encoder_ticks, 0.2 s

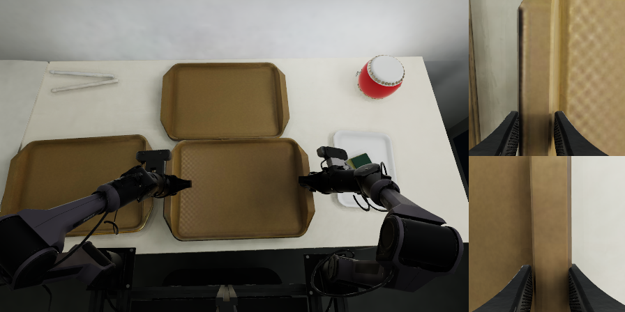R joints -18 91 -30 53 38 -55, 247 -245 81, 22 42 -88, 6 -91 -42, 25. L joints -39 83 -35 12 30 -50, 221 166 84, 26 -8 -96, 7 -99 10, 27. Camera -12 -13 942, 36 -1 -93, 3 -100 2
1839,3078,1704,2652,2485,1424,25,1601,2998,1655,2181,2394,1478,27

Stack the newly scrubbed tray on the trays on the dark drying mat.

1943,3024,1693,2614,2469,1571,0,1688,2925,1668,2126,2451,1612,0
